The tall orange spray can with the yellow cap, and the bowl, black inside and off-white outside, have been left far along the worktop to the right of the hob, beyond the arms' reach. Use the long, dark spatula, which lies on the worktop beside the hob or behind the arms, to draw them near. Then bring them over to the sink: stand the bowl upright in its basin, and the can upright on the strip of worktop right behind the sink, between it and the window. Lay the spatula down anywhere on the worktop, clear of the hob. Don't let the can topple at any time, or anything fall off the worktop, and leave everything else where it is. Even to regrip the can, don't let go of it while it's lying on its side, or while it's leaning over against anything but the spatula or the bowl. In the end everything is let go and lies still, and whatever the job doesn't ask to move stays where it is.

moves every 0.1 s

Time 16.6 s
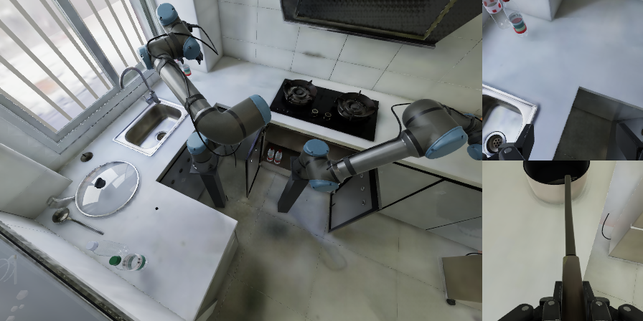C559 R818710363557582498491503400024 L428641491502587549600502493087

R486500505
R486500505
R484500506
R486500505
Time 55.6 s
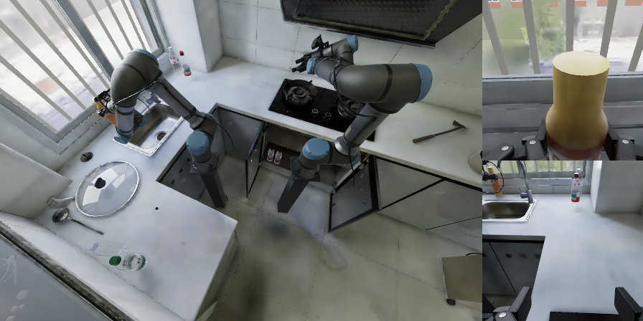C559 R569663513422553532538501592087 L265706479419542541545500589057

L500502500
L500503500
L500502500
L500502500
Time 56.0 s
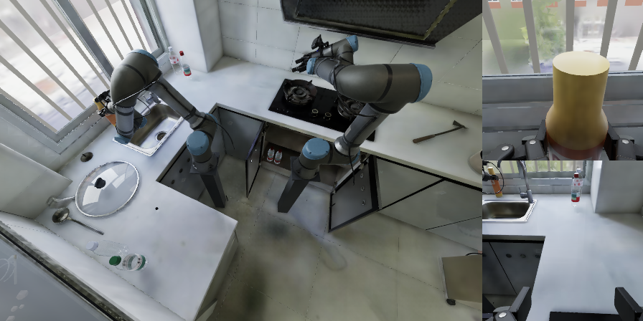C559 R569663513422553532538501592087 L265707479419542541545500589057

L500502500
L500502500
L500503500
L500502500
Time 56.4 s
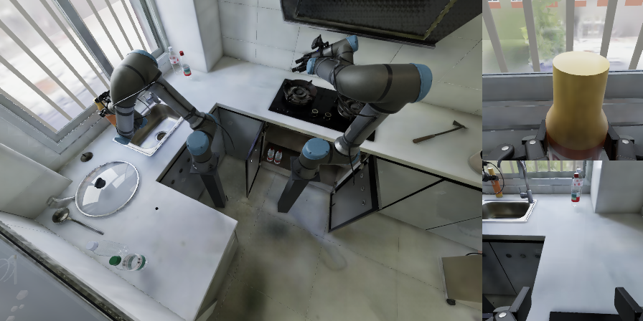C559 R569663513422553532538501592087 L265708479419542541545500589057

L500503500
L500502500
L501502500
L500500500
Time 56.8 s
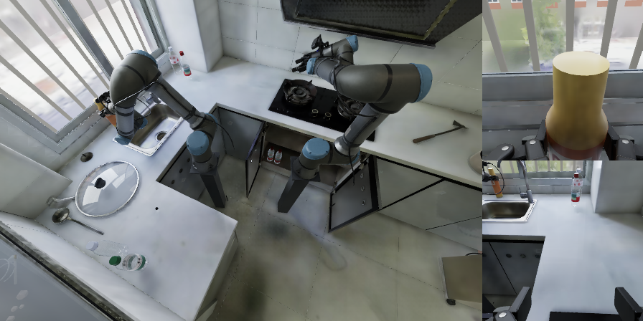C559 R569663513422553532538501592087 L265708479419542541545500589057

hold
hold
hold
L500500500500500500530
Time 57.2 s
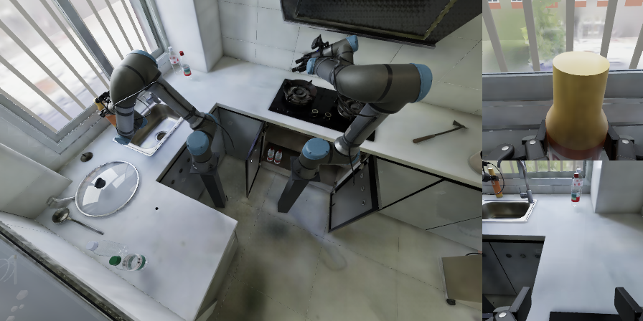C559 R569663513422553532538501592087 L265708479419542541545500589057

L500500500500500500530
L500500500500500500530
L500500500500500500523
L500500500500500500510
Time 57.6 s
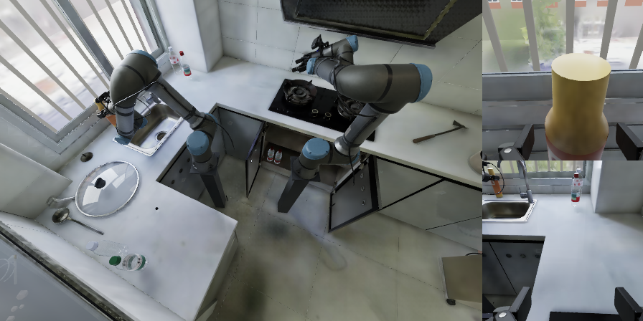C559 R569663513422553532538501592087 L265708479419542541545500589087

hold
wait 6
L516488492
L532476484
L545466478
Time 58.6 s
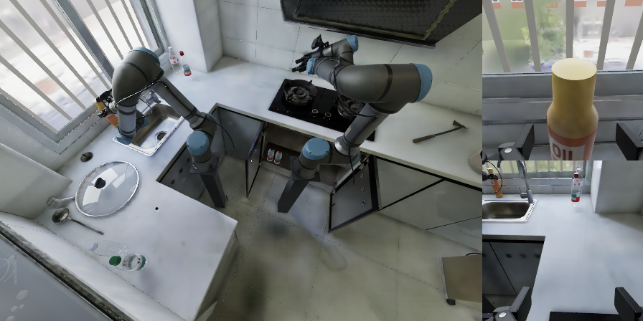C559 R569663513422553532538501592087 L272703476419542541545500589087

L545466478
L544466478
L544466477
L544466477
